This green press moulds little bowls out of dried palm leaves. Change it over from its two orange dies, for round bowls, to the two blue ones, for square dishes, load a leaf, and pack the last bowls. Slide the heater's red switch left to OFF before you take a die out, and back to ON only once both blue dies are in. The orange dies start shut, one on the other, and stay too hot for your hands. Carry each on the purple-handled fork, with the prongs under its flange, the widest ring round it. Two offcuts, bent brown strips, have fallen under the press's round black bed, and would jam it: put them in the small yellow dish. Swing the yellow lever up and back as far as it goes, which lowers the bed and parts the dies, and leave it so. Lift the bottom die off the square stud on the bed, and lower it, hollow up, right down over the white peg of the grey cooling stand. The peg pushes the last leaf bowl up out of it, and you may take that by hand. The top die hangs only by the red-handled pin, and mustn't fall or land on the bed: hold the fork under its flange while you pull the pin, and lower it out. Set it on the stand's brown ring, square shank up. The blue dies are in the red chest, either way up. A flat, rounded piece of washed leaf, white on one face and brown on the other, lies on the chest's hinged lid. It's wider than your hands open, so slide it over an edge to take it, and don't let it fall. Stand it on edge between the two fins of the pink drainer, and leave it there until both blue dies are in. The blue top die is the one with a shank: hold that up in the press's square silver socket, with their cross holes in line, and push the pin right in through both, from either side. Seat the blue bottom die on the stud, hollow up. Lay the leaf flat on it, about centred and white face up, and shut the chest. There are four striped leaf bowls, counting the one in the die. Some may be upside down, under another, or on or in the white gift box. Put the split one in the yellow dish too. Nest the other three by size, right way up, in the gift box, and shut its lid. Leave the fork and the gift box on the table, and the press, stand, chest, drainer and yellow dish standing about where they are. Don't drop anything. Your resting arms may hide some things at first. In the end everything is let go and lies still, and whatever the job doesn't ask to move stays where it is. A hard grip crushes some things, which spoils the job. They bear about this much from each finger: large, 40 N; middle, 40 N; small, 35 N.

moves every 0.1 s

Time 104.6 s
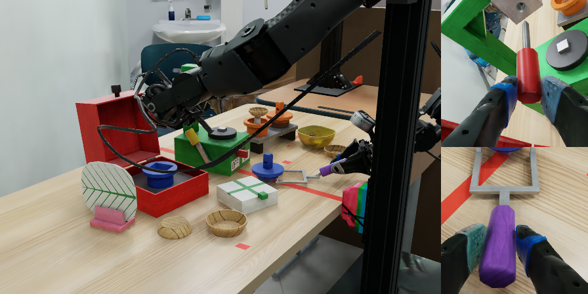C520 R554615514411545505506501600020e631546499 L483573512525523594565568466017e512535439

R474498500
R477499500
R479499500
R480499500
R489494500499501499490
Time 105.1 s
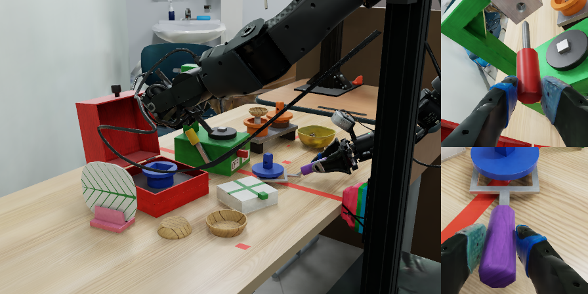C520 R544614515411545505506501600020e627548499 L483573512525523594565568466017e512535439

R497488500
R504475499
R509467501500499500490
R510460513500495502490
R511459525500491502490
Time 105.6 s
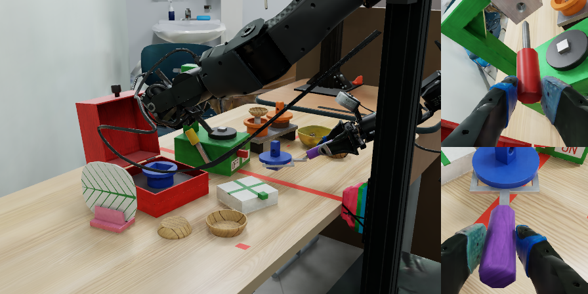C520 R547602516412547498499503600020e635543501 L483573512525523594565568466017e512535439

R499460543502490502490
R486461548502490502490
R478468544502493503490
R478476537502496503490
R480484531500496501490e486500533
